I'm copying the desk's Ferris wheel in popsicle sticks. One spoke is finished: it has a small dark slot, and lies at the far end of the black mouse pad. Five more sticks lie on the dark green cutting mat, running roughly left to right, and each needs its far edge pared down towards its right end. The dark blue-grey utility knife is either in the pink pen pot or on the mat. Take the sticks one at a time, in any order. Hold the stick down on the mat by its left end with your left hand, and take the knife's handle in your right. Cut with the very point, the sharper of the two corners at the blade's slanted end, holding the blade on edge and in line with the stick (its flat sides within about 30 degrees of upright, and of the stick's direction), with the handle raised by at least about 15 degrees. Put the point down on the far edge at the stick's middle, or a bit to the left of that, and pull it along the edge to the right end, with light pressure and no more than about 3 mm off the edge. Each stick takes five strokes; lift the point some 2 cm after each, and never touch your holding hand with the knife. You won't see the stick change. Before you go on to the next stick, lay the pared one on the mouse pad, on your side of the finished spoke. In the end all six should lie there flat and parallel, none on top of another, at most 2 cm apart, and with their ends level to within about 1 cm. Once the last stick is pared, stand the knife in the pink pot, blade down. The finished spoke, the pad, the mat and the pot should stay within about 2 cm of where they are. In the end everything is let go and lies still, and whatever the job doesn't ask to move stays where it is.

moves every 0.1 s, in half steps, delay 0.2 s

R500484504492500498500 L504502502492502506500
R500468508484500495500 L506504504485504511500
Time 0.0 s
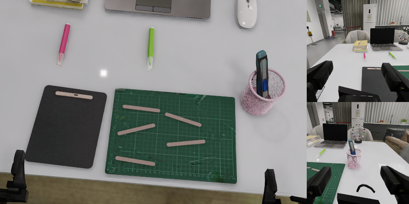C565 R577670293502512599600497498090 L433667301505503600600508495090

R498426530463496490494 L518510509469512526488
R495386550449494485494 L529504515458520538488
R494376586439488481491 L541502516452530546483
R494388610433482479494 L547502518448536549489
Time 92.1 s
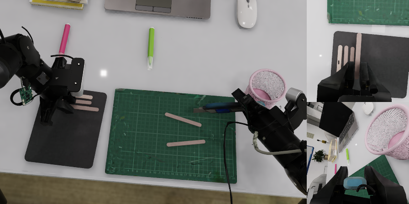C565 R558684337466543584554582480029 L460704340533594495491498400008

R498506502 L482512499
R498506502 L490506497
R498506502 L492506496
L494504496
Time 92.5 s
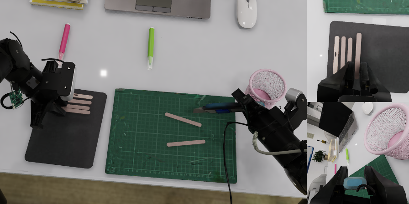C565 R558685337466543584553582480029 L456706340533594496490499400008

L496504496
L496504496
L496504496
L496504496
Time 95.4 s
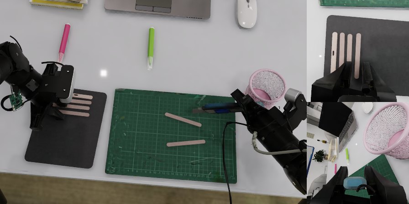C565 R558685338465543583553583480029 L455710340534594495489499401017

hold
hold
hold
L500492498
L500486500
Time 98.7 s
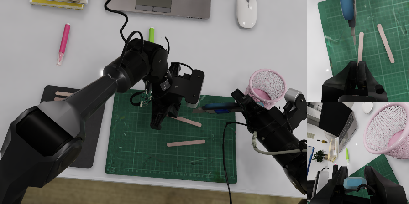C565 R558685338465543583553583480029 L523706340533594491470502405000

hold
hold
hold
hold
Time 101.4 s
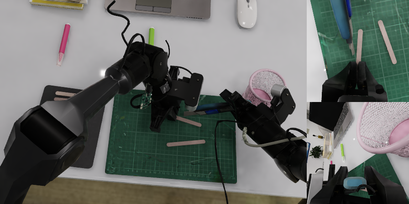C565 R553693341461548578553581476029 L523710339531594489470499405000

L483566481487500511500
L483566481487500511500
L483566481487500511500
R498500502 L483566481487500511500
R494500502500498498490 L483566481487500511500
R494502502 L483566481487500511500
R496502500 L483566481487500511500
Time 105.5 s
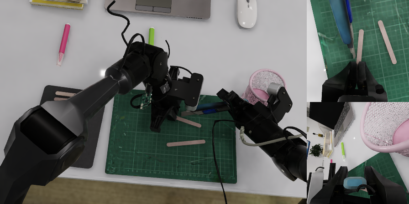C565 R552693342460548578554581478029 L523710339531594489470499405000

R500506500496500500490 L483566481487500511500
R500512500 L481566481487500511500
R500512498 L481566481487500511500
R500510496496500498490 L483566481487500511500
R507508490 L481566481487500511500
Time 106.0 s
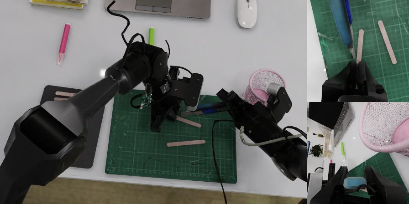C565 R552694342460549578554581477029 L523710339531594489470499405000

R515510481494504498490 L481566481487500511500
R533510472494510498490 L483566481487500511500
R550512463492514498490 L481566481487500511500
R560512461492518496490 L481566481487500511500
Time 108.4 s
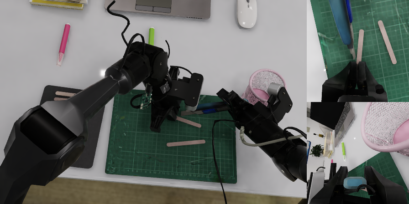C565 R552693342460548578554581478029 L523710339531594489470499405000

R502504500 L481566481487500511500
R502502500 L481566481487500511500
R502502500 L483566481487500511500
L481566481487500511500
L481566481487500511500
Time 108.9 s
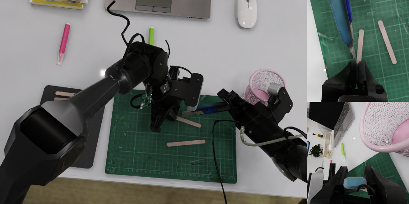C565 R552693342460549578554581477029 L523710339531594489470499405000

L481566481487500511500
R500504500 L481566481487500511500
R500510500498498500490 L481566481487500511500
R500510498 L481566481487500511500
R498508494496498500490 L481566481487500511500
R505508488496500500490 L481566481487500511500
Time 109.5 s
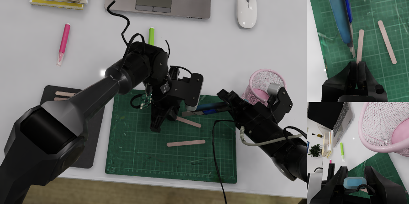C565 R552694342460549578554581477029 L523710339531594489470499405000

R511510481496502500490 L481566481487500511500
R531510472494508500490 L481566481487500511500
R546512464492514498490 L483566481487500511500
R556512459492516498490 L481566481487500511500
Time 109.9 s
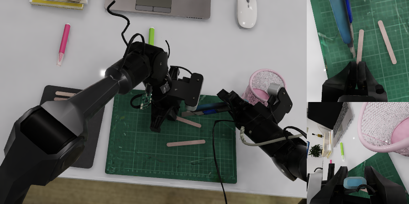C565 R553694341460549578554581476029 L523710339531594489470499405000

R558512459494518498490 L481566481487500511500
R558512459494518498490 L481566481487500511500
R556512461494518498490 L481566481487500511500
R540490468502512498490 L481566481487500511500
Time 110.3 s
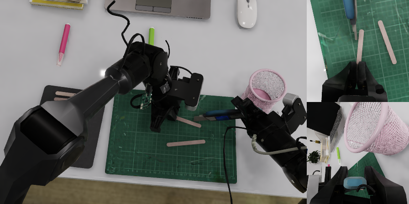C565 R561694336468551580551581470029 L523710339531594489470499405000

R523470473508508498490 L481566481487500511500
R488454491514496497490 L481566481487500511500
R460446506518486497490 L481566481487500511500
R435472525510478499490 L481566481487500511500
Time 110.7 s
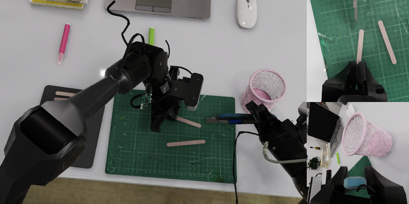C565 R567690333474548584549581469029 L523710339531594489470499405000

R422492544504474500490 L481566481487500511500
R434520543496478500490 L481566481487500511500
R452540533490484501490 L483566481487500511500
R473542517490492501490 L481566481487500511500
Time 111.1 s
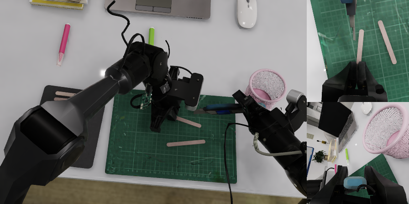C565 R557685338464543583553582480029 L523710339531594489470499405000

R487534511492496500490 L481566481487500511500
R492522504494496500490 L481566481487500511500
R496514504 L481566481487500511500
R496506502 L481566481487500511500
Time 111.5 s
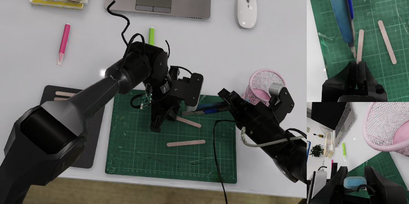C565 R552692341460548578554581478029 L523710339531594489470499405000

L481566481487500511500
L481566481487500511500
L481566481487500511500
L483566481487500511500
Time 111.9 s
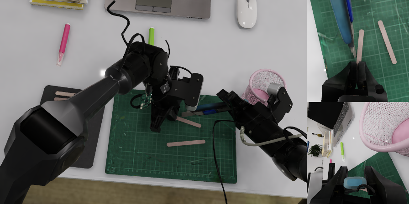C565 R552694341460549577555581477029 L523710339531594489470499405000

L481566481487500511500
L481566481487500511500
L481566481487500511500
L481566481487500511500
L481566481487500511500
L483566481487500511500
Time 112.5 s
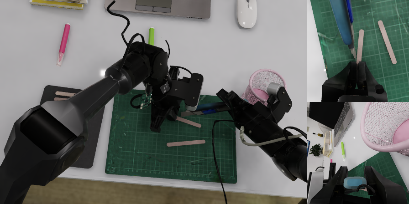C565 R551693341459549577554581478029 L523710339531594489470499405000

R502506502498502500490 L481566481487500511500
R502512504 L481566481487500511500
R502512500496502500490 L483566481487500511500
R502508496 L481566481487500511500
R509508488 L481566481487500511500
R515508481494504498490 L481566481487500511500
R535510472494510498490 L481566481487500511500
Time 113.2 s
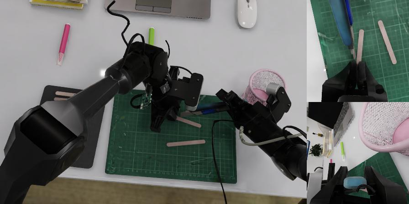C565 R551694342459549577554581477029 L523710339531594489470499405000

R550512463492516498490 L481566481487500511500
R560512459492518496490 L481566481487500511500
R560512459492518496490 L481566481487500511500
R560512461494520498490 L483566481487500511500
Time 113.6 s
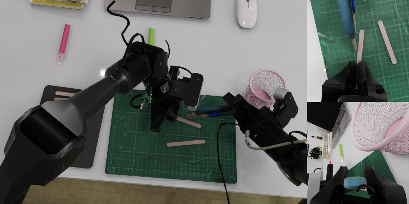C565 R556694339463550578552581473029 L523710339531594489470499405000

R558512461494520498490 L481566481487500511500
R542490468500514496490 L481566481487500511500
R527470475508510496490 L481566481487500511500
R494454492514498495490 L481566481487500511500
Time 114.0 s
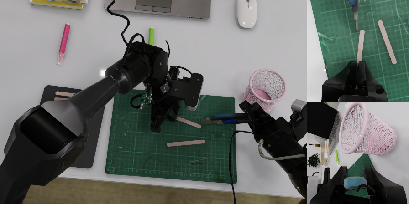C565 R565694334471551581549581467029 L523710339531594489470499405000

R464450506516488495490 L481566481487500511500
R441476525508480498490 L481566481487500511500
R424496544504476498490 L481566481487500511500
R440524543494482498490 L481566481487500511500
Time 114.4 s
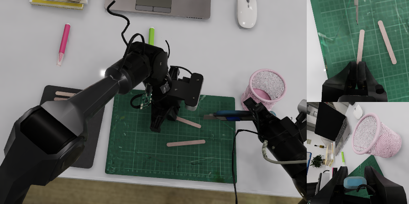C565 R563686334470544585551582475029 L523710339531594489470499405000

R456544534490486499490 L481566481487500511500
R479542521488494499490 L481566481487500511500
R491534512490498499490 L481566481487500511500
R496522506494500498490 L481566481487500511500
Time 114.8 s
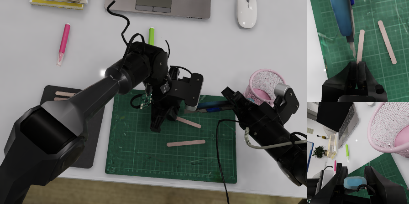C565 R553689340460545580554582480029 L523710339531594489470499405000

R498520502 L481566481487500511500
R502514500 L481566481487500511500
R502508502 L481566481487500511500
L481566481487500511500
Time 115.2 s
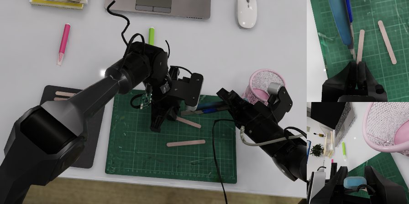C565 R551693342459548578554581478029 L523710339531594489470499405000

L481566481487500511500
L481566481487500511500
L481566481487500511500
L481566481487500511500
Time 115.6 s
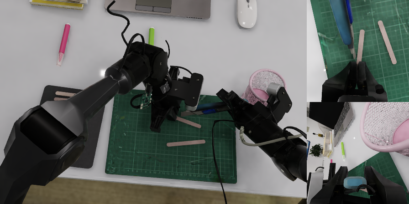C565 R552693342460548578554581478029 L523710339531594489470499405000

L481566481487500511500
L481566481487500511500
L481566481487500511500
R500506500496500500490 L481566481487500511500
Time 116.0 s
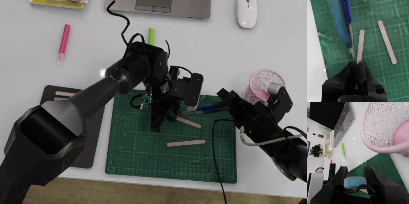C565 R552693342460548578554581478029 L523710339531594489470499405000

R498512500 L481566481487500511500
R498512496494498500490 L481566481487500511500
R498510492 L481566481487500511500
R505508486496500500490 L481566481487500511500
R513510481496504498490 L481566481487500511500
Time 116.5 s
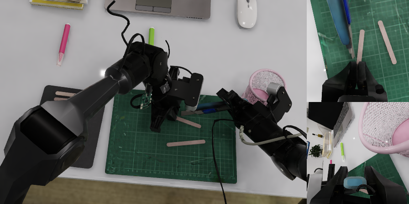C565 R552694342460549578554581477029 L523710339531594489470499405000

R533512470494508498490 L481566481487500511500
R550512461492514498490 L481566481487500511500
R560512457492518498490 L481566481487500511500
R558512457492518498490 L481566481487500511500
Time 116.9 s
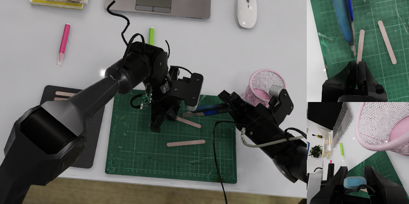C565 R554694340461549578553581475029 L523710339531594489470499405000

R558512459492518498490 L481566481487500511500
R558512461494518498490 L481566481487500511500
R540492466500512496490 L481566481487500511500
R523470471508506496490 L481566481487500511500
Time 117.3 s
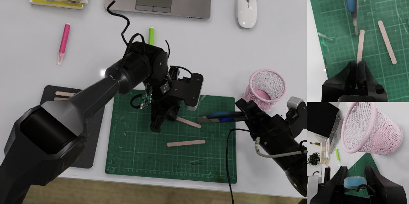C565 R563694335470551581550581468029 L523710339531594489470499405000

R511456473514504495490 L492526492494500504500
R507456474514502495490 L502484502502500498500
R505476480508502498490 L504486500502502498514
R505496486 L506490496504506498512
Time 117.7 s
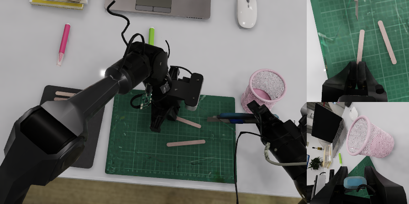C565 R567688332474546585550582471029 L523710339531594489470499405000

R503510490 L508492496504508498520
R503512490 L510494493504508498512
R504510492 L508498494502508498506
R504510492 L504500496
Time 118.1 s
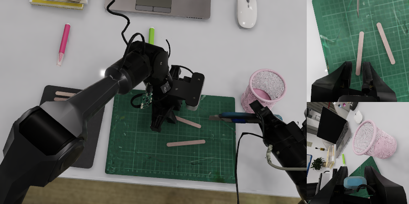C565 R567685331475543587551582474029 L523709339532594490469500405020

R504508494
R502504496
hold
hold
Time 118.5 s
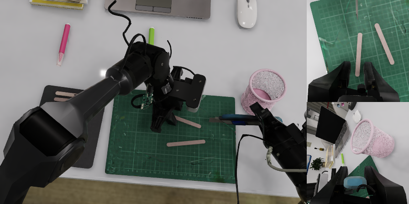C565 R567686330475544586550582473029 L524709338532594490466501406023

hold
hold
hold
hold
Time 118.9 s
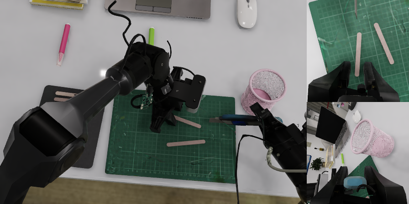C565 R567686330475544586550582473029 L524709338532594489465501406023

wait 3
L502506500498498502500
L504514498
L502522498496500504500
L500530496494500504500
L498534496494498506500
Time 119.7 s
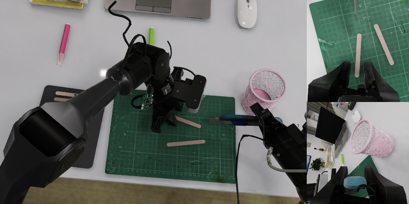C565 R567686330475544586550582473029 L524709338532594489465501406023

L496532496494498506500
L498528496494498504500
L496526496496500504500
L496526496496500504477
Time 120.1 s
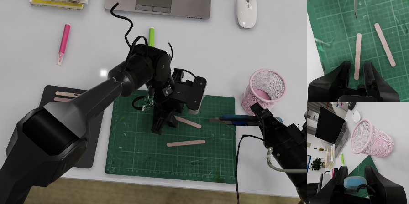C565 R567686330475544586550582473029 L524710338532594488466500406023

L496526496496500504477
L494526494494500506491
L494526494494500506493
L494526494494500506493
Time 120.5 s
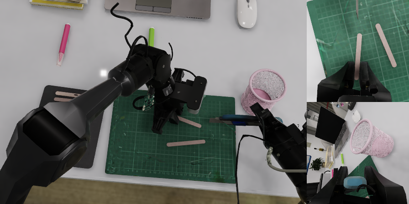C565 R567686330475544586550582473029 L525711338532594489466501406008

L494524494494500504493
R500494500502498500490 L496508498498500502493
R500488498504498498490 L498494500500500500493
R498470494512494495490 L500478502504500498493
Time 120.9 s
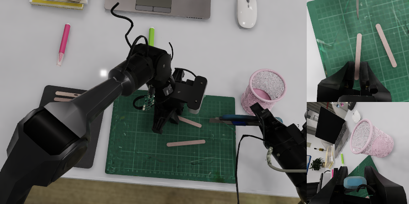C565 R567686330475544586550582473029 L525710338532594489466501406008

R496456492516490493490 L502462504506500496493
R490450491520482491490 L480448503506496496493
R482448491522474491490 L456436502504494498493
R472456495519468489490 L418444502500492500493
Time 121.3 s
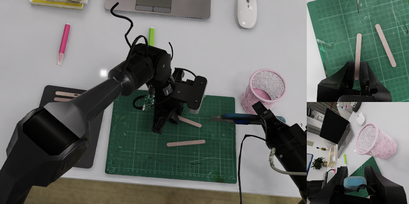C565 R567681329474540588553582479029 L525709338532594489466501406008

R466464500515464489490 L388458506498490500493
R464482508508462492490 L370476507498486500493
R465500514500462494490 L366488503498484500493
R471524516490470499490 L370494505500484500493
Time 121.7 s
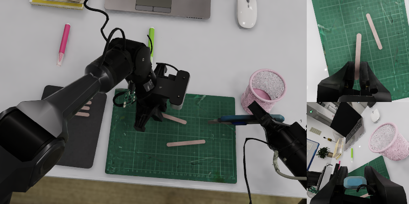C565 R563675327461534585560580496029 L512703336532594489470499405008

R479538517486480501490 L370496503500484500493
R489540517486490503490 L370498501500484498493
R491536516486494505490 L368500501500484498493
R495528514490496505490 L370504499500484500493
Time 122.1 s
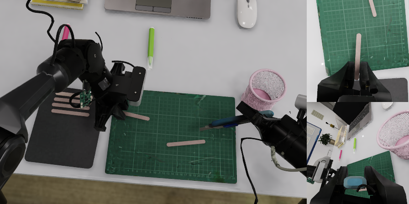C565 R558679329448539576561579502029 L490701336532594492479499402008

R497522514492498504490 L372506499498484500493
R497514512494498504490 L390516496498488500493
R499508510 L406526495496492500493
R498504508 L432530493
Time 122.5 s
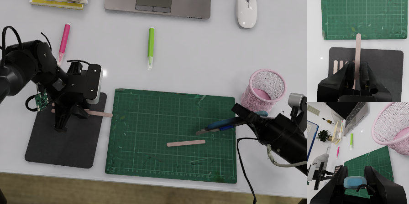C565 R557684330445543572560580499029 L468701336533594496488499401008

R500500508 L448530495496498500493
R500498508 L466526494
R500498508 L476522493
R500498506 L486518491494498498493
